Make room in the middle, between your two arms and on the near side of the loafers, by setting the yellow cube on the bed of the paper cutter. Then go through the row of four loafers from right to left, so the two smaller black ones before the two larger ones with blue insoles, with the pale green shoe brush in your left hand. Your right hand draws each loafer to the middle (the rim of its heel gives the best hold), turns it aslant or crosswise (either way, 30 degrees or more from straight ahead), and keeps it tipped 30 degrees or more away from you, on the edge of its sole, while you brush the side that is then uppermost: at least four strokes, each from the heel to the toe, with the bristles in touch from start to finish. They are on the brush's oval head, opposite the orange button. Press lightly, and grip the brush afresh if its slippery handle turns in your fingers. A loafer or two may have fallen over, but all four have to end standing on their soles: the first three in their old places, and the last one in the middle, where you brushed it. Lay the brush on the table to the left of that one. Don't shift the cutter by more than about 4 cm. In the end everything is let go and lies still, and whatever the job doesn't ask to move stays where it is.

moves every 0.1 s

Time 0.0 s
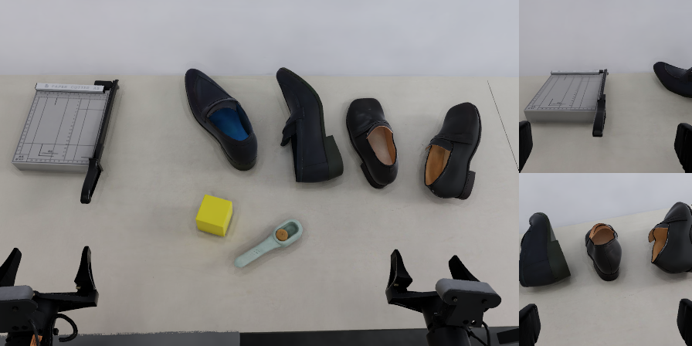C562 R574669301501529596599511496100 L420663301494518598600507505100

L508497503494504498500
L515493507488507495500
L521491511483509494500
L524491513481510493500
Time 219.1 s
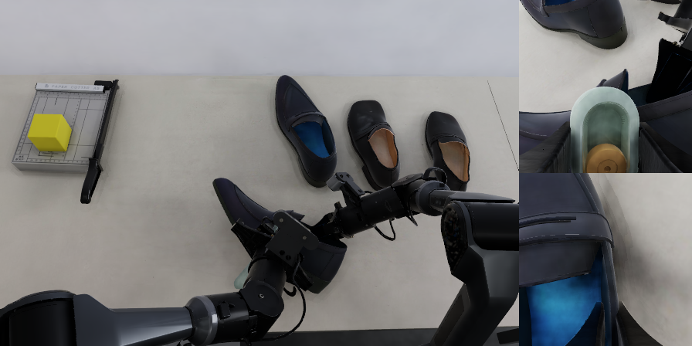C562 R530702322421559486549576543006 L514681316524566571577531445043

L453509522488491501490
L447511526488488502490
L449510527489488501490
L453510528490489501490
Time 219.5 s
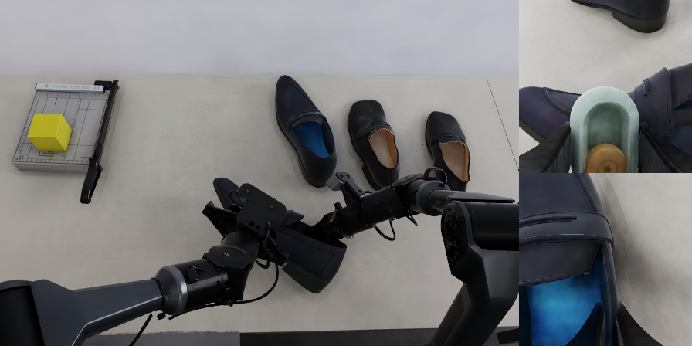C562 R530701322420559486549576543006 L500682325518574564584522451042

L459510530492491500490
L462510532493491500490
L472509522495494500490
L474510523495494500490
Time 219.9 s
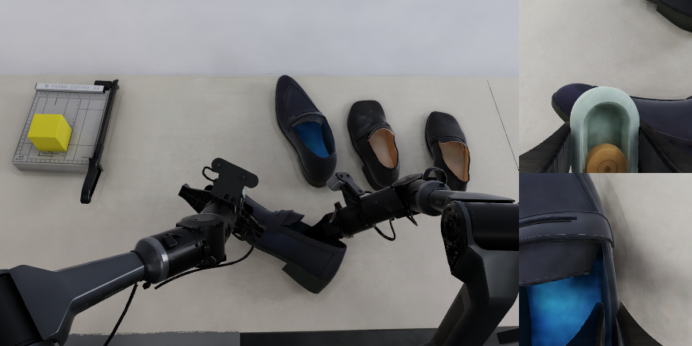C562 R530701322421559486549576543006 L489683334513578561589518458042

L474511526494493499490
L480510521495495499490
L488498508497497500490
L495485497
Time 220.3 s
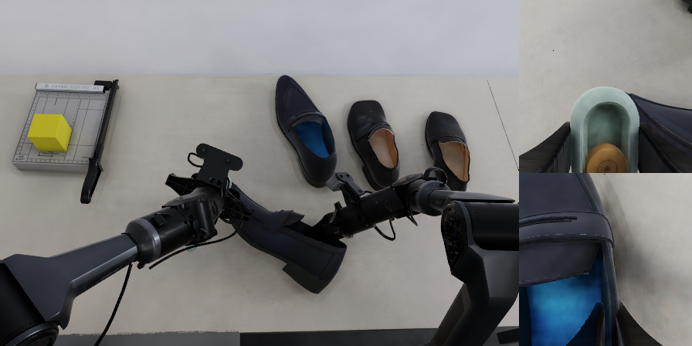C562 R530701322421559486548576544006 L484684340510580559591516462042

L486486488498499498490
L474488482499498494490
L472495480499498493490
L469499479498497492490
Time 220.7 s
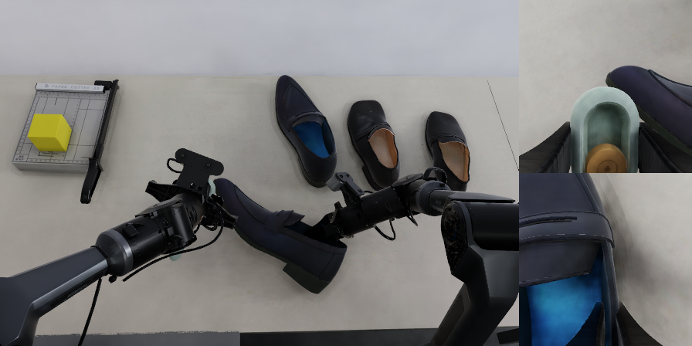C562 R530701322421559486548576545006 L476680334510581558592515464042

L470499478499497491490
L473498480499498491490
L474498480499498491490
L476498482500499492490
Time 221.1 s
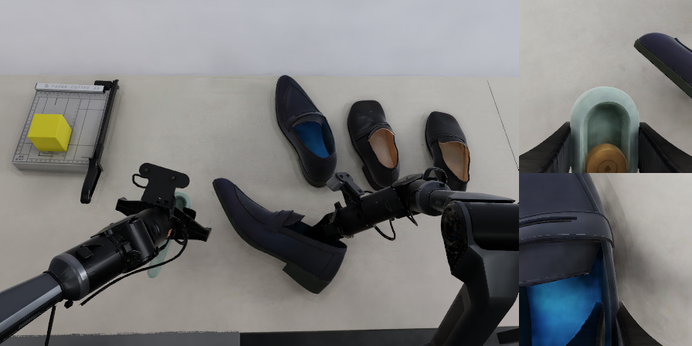C562 R530701322421559486548576544006 L465680327512582557595507468042

L478498483500499492490
L483498487500499493490
L488497490501500494490
L491497492501500494490
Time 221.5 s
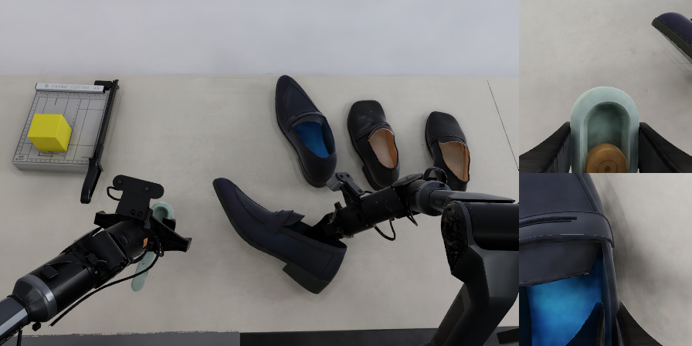C562 R530701322420559486548576544006 L457681321515582555596502471042

L492497494501500495490
L494497495501500495490
L496497496502500495490
L496497497502500496490
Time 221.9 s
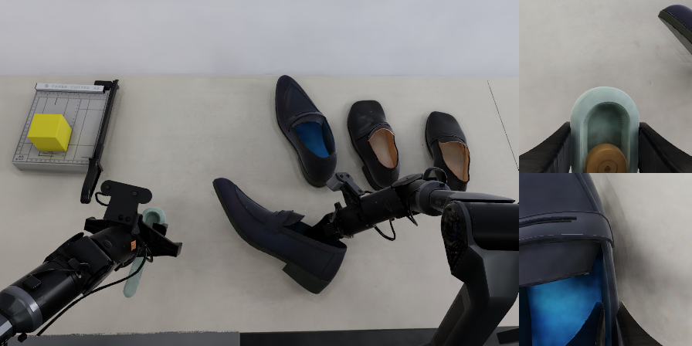C562 R530701322420559486548576544006 L454681319517582555596499472042

L496497497502500496490
L496497497502500496490
L499497499502500496490
L501497501502500497490
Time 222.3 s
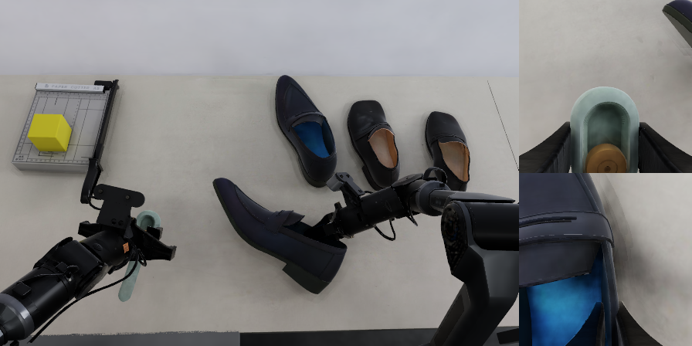C562 R530701322421559486548576544006 L452681317518582554596498472043

L502496502503500497490
L502496502503500497490
L503496503503500497490
L503496503502500497490
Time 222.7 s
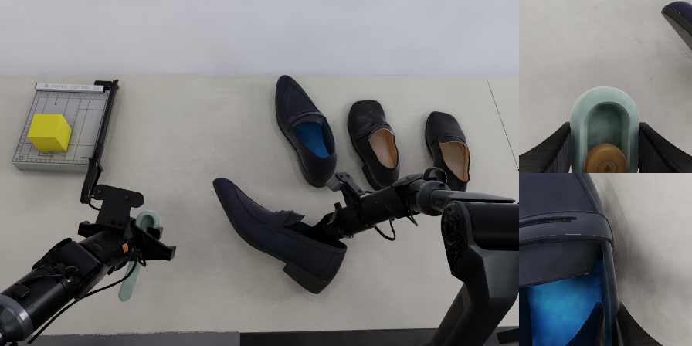C562 R530701322421559486548576544006 L452680317519581555596497472043

L502497502502500498490
L501498501
hold
hold
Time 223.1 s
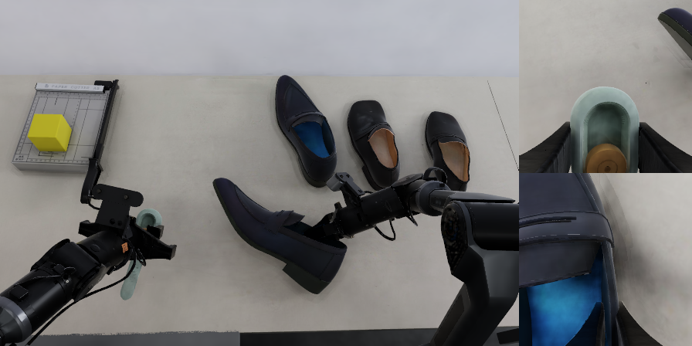C562 R530701322421559486548576544006 L453680318520580556596496472043

hold
R493488497503502494494 L500511509495496499490
R486476494505504487494 L499521517491493499490
R487477495505503488494 L500519516491494499490
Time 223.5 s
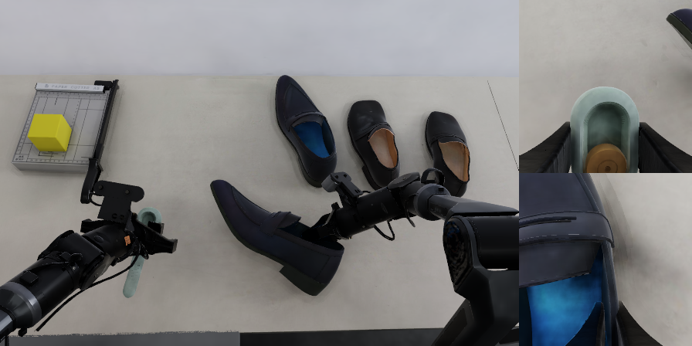C562 R528699320427567488557569545006 L452684320518583552597494477043

R485472496508504489494 L500521520490493499490
R485466499512504488494 L500525524489492498490
R486463504516505486494 L500530527486490498490
R488464505517505486494 L500532528485490498490
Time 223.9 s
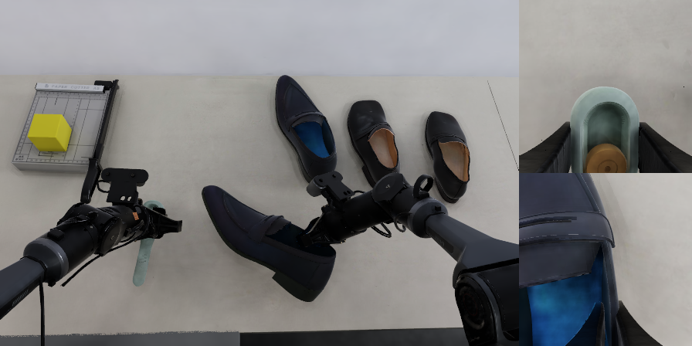C562 R525692317438579495567555550006 L452691327515588544599490486043

R493474505517505485494 L500533527485490499490
R496481507518505485494 L499534525484490499490
R499486510520504485494 L499535512487493500490
R500487513521503486494 L500534502490497501490
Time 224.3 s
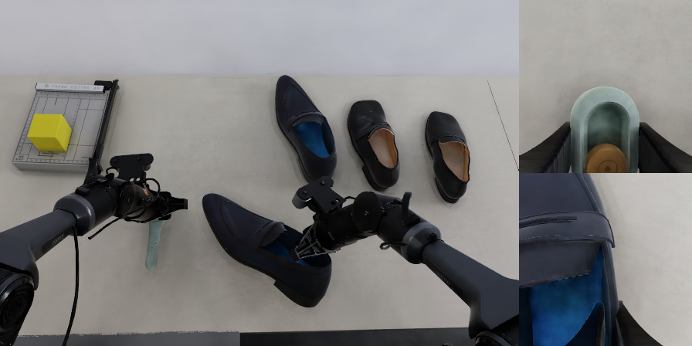C562 R524689314456590507576532557006 L452701336513594533599487499043

R503489518523502488494 L501527496494500501490
R504490520524502490494 L501520498
R504493523524500492494 L501513500
R504495524524499494494 L500511498
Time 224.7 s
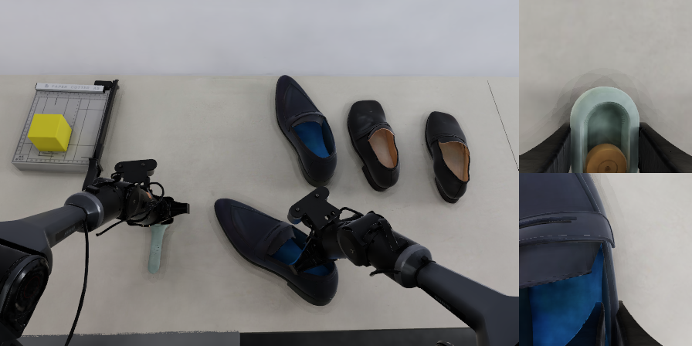C562 R530693314477594525578503563006 L452708336512595530599487500043

R497499523520499499494 L500505498499500500490
R491501521515499504494 L499500499500499500490
R489501518510500507494 L499500499500500500521
R489503515507501507494 L499500499500500500521
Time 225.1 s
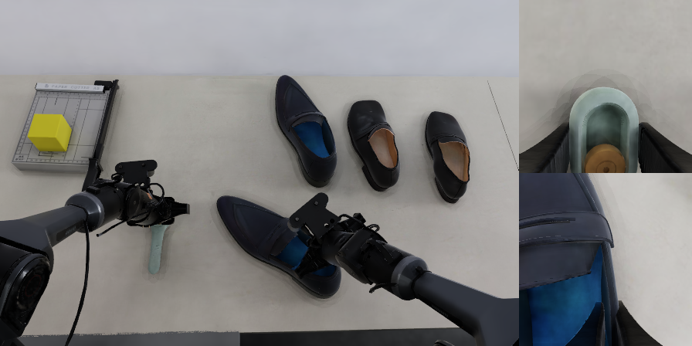C562 R531696316478591536576493565006 L452708336512595530599487500053

R489503513505501506494 L499500499499500500517
R490503512504501505494 L499501498
R490502510502502504494 L498493495
R491500508501502504494 L497485492
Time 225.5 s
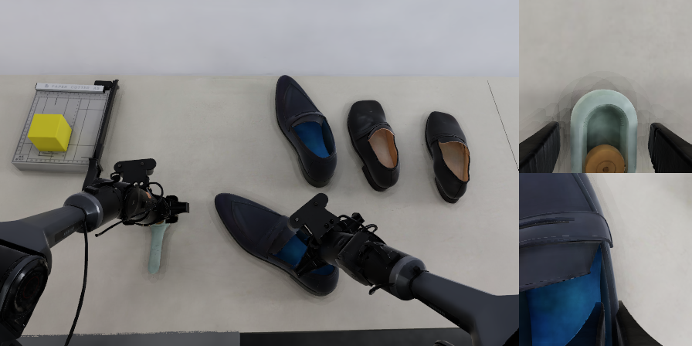C562 R530696317477590538576493565006 L452707336513594531599487500062

R491500508501502504521 L495474487
R491500508501502504521 L494467484
R491498508501502504514 L493463481
R491495508502501504500 L492462481
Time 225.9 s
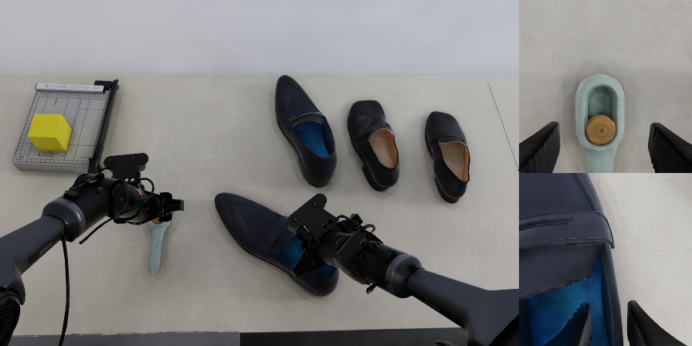C562 R529698318477590537577494564026 L451695332513594531599486500062

R493495507502501503500 L493467484
R497488502 L495480490
R501482497 L496492494
R506471491 L497499496
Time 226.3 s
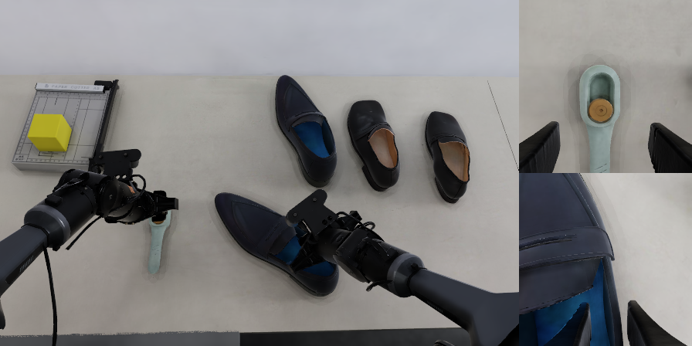C562 R528695319475589539578495563026 L450688330513594531599486500062

R508466488 L498500497
R507470488 L498500498
R507475489 L498500498
R506479490 L498500498
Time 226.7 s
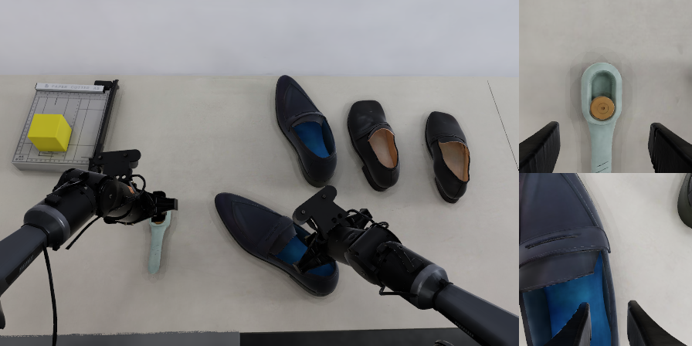C562 R530686316475589539578495562026 L449689329513595530599486500062

R505480491
R505483492
R504485493
R504487494
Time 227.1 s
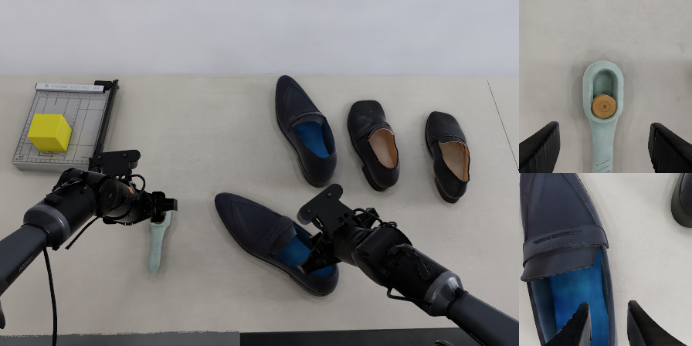C562 R531680314475589539578495562026 L449689329512595529599487500062

R503488494
R503489494
R503489495
R503490495
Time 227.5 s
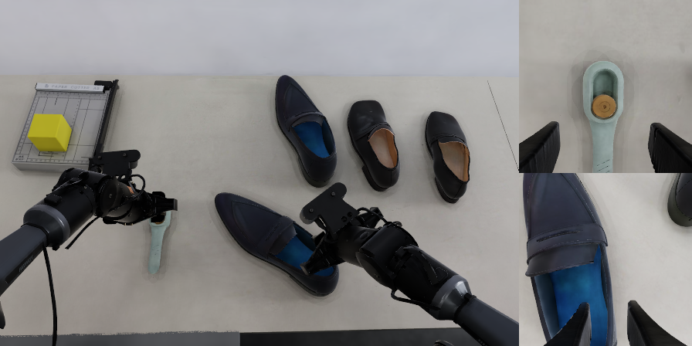C562 R532678313475589539578495562026 L449689329512595529599487500062

R502493496
R502495497
R501496498
R501496498
R501496497
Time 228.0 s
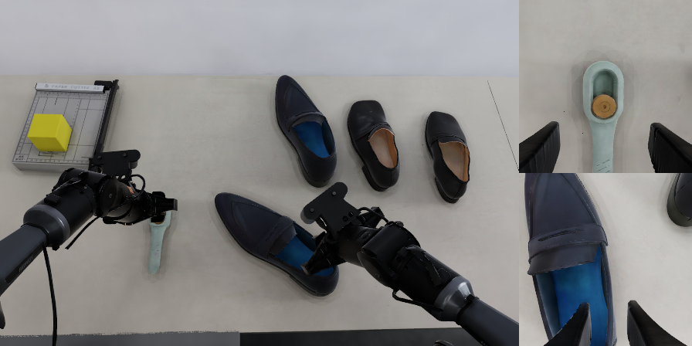C562 R532677313475589539578495562026 L449689329512595529599487500062

R501497497
R501497498
hold
hold
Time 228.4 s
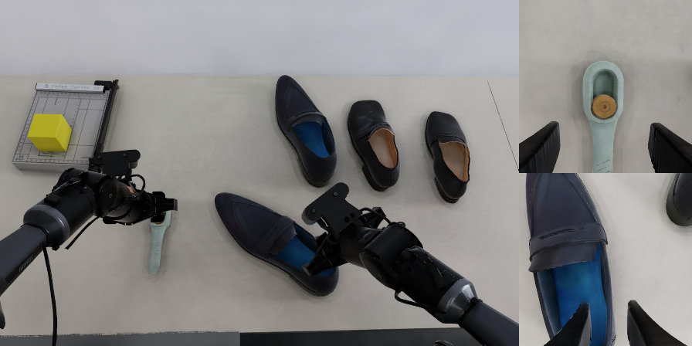C562 R533676312475589539578495563026 L449689329512595529599487500062

hold
hold
hold
hold
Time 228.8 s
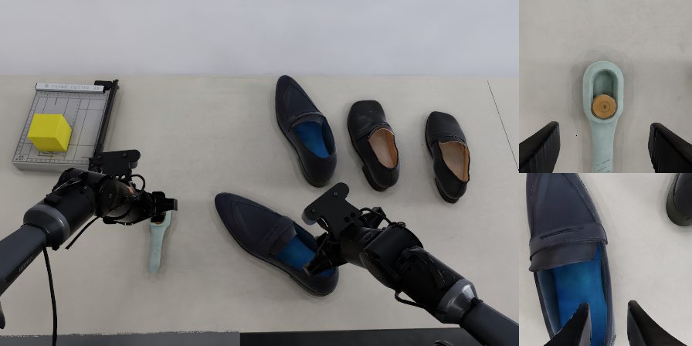C562 R533676312475589539578494563026 L449689329512595529599487500062

hold
hold
hold
hold
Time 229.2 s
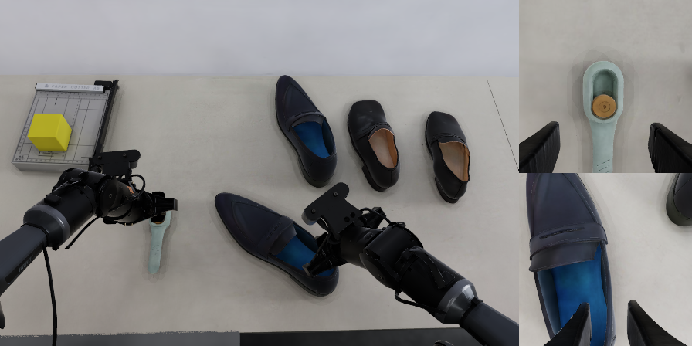C562 R533676312475589539578495563026 L449689329512595529599487500062

hold
hold
hold
hold
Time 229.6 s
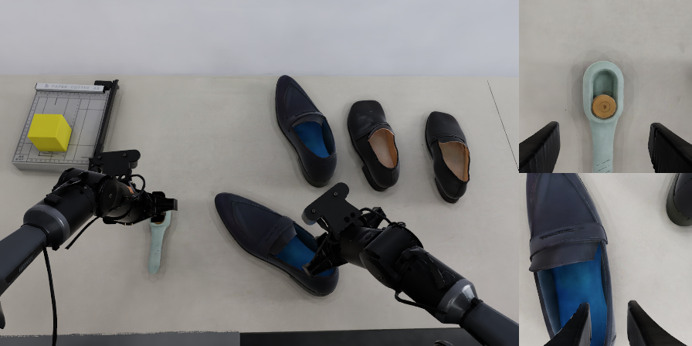C562 R533676312475589539578495563026 L449689329512595529599487500062

done
